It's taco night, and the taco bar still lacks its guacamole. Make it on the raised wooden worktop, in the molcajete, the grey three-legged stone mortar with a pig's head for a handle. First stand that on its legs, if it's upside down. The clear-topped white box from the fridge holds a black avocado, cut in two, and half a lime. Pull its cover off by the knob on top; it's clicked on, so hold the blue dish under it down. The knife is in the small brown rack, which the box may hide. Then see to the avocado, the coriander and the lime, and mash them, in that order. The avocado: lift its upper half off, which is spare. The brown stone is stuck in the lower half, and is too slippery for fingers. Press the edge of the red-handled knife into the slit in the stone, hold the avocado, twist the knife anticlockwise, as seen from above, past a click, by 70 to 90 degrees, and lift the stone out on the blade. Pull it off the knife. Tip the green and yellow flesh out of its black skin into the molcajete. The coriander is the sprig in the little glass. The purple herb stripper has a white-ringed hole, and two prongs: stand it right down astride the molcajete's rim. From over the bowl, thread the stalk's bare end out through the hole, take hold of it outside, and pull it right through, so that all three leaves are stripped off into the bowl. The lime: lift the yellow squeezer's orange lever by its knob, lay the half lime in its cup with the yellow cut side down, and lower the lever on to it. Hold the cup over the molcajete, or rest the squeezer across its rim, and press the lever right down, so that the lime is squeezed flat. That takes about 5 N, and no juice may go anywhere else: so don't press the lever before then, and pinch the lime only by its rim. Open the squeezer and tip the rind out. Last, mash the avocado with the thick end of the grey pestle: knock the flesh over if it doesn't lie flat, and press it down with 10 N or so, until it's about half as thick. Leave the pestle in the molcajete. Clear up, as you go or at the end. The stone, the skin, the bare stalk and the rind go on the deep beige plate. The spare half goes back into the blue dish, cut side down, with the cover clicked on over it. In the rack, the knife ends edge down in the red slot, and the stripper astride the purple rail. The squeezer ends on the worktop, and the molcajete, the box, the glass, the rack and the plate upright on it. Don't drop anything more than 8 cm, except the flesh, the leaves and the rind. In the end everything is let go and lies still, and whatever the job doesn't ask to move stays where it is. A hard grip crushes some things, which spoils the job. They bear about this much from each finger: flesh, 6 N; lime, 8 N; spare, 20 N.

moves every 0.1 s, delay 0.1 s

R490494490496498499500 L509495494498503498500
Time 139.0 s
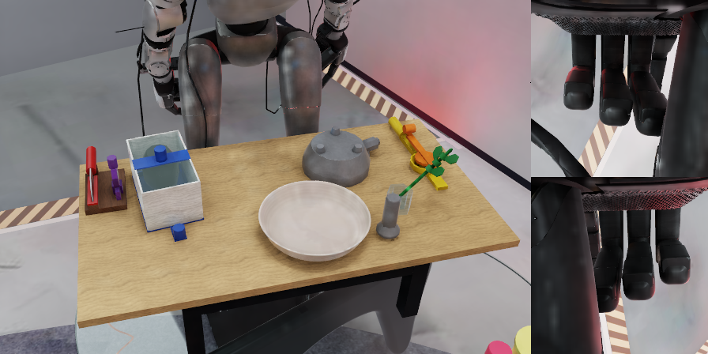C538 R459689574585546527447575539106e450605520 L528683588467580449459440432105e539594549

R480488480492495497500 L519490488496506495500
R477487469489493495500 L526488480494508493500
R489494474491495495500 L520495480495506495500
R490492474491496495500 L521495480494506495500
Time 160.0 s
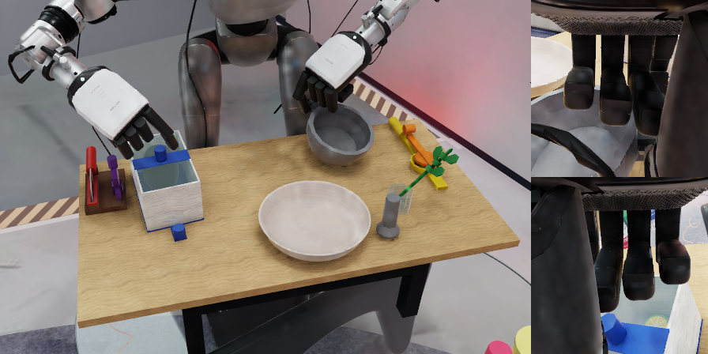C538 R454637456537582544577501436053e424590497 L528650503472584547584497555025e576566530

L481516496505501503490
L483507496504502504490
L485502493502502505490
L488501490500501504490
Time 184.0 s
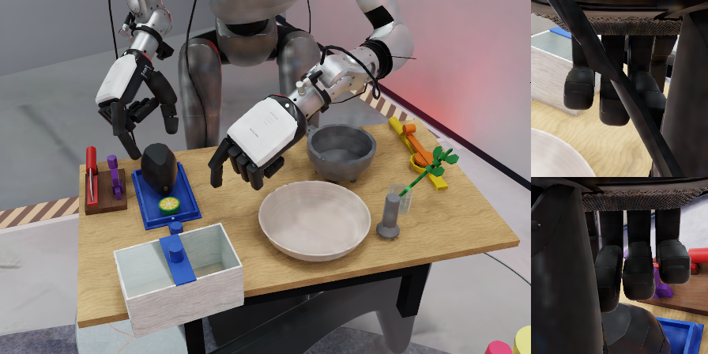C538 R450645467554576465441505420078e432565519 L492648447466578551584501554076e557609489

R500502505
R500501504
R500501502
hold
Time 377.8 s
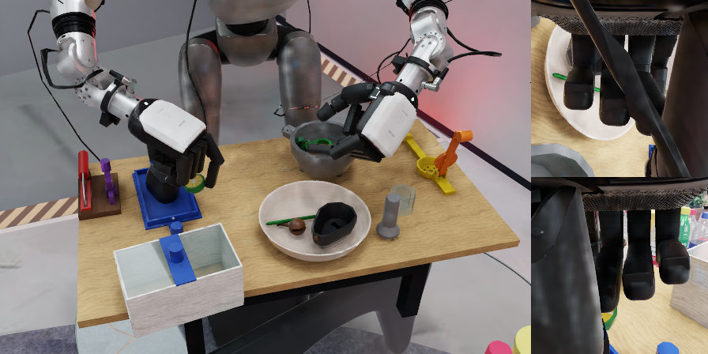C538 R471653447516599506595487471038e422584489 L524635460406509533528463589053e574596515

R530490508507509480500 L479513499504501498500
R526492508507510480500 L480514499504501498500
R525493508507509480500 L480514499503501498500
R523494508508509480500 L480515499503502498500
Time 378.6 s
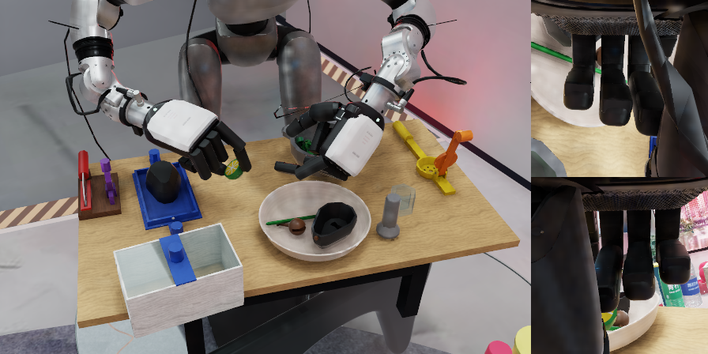C538 R488648450560579509570453446038e426595495 L510642457407508536529456585053e570603506

R510500509506504488500 L490512500
R509499508505504488500 L490511499501501498500
R510499508505505488500 L489512498
R507501509504501493500 L493509500
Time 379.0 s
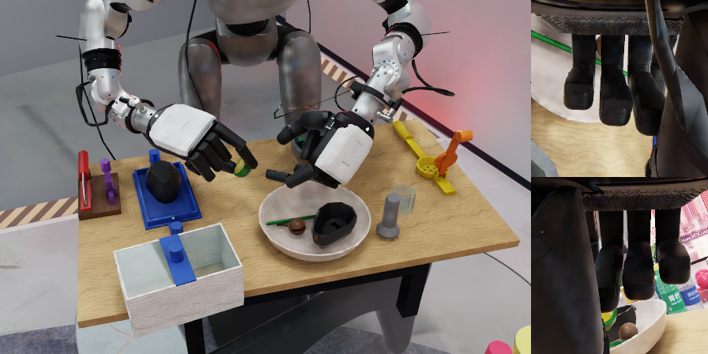C538 R491647450573568507556446437038e429600496 L507646456407508536529454584054e567605504

R507501508503501493500 L494508501
R506502508503501493500 L493507499500501499500
R506502508503502492500 L492507499
R506503509503501492500 L492508499
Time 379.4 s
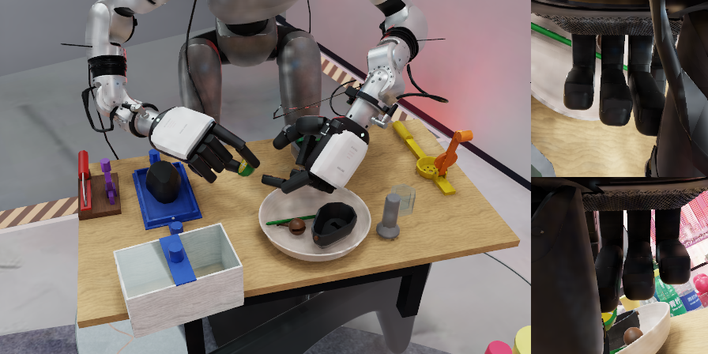C538 R492647450578562505550443434038e430602497 L505648456407508536528452583054e566606503

R507503509504501492500 L493508500500502498500
R506503509503500495500 L494506499
R505501509503499497500 L495503500
R504501508 L497502501
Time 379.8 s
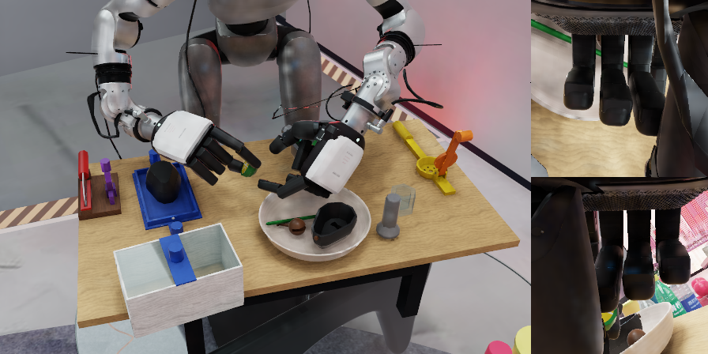C538 R493648451583556504543441432038e432605497 L504649456407508537528451583054e565607501

R504500507 L497501501
R504500506 L497501501
R504500506 L497501501
R503500505 L497500500
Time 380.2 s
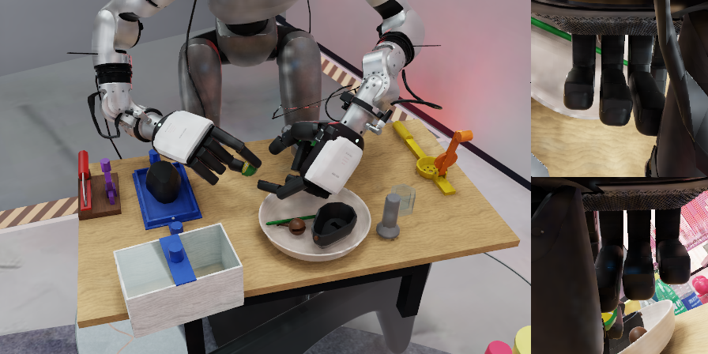C538 R493648452583556505543442431038e432605497 L504650456408509537528451582054e564607501

R502499503 L498499500
R501500502
hold
hold
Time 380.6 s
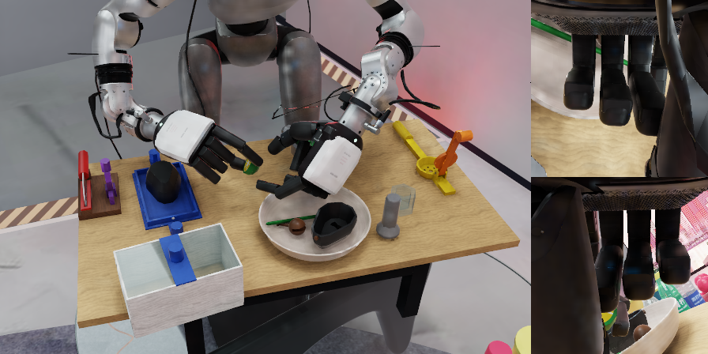C538 R493648453583555506543442431038e432605497 L503650456408509538529452583054e564608501

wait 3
L495499500
L490498499
L487497499
L489497499
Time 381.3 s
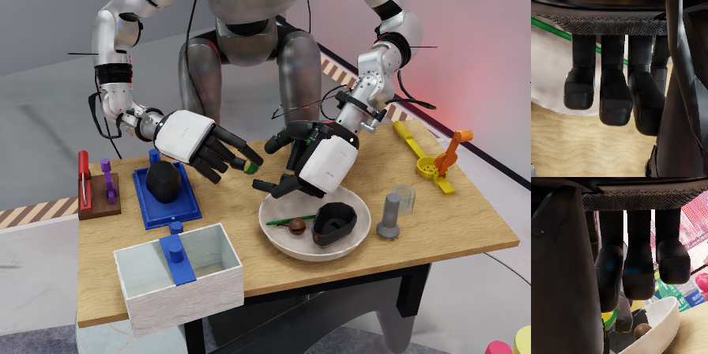C538 R493648453583555506544442431038e432605497 L500649456408509538529452583054e563608500

L491497500
L492498500
L491498499
L491498499
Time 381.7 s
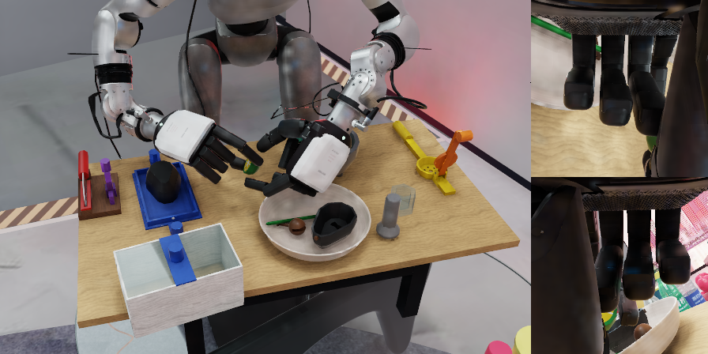C538 R493648453583555506544442431038e432605497 L497648456408509538529452583054e562609499

L493498499
L496499500500500500484
L498499500500500500484
L499499500500500500493
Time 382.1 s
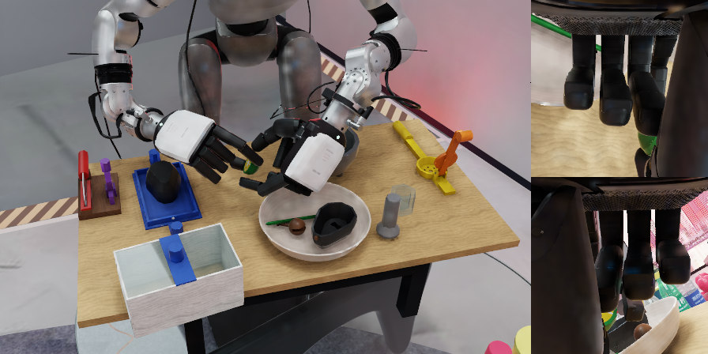C538 R493648453583555506544442431038e432605497 L496648455408509538529452583050e561609498

hold
hold
hold
hold
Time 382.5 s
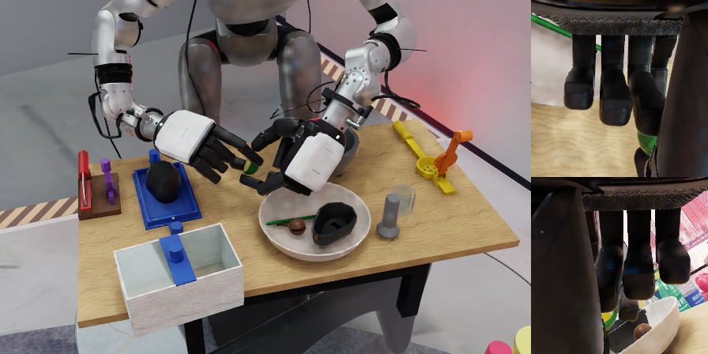C538 R493648453583555506544442431038e432605497 L496648455408509538529452583046e561609498

hold
hold
hold
L500501499
hold
L500501499500500500496
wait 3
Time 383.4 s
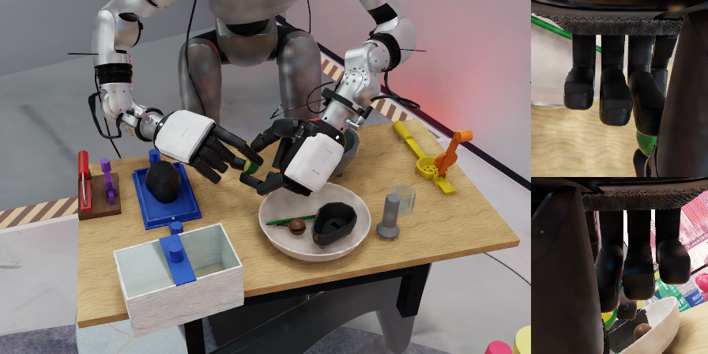C538 R493648453583555506544442431038e432605497 L496648455408509538529452583041e561610498

hold
hold
L500500500500500500496
hold
hold
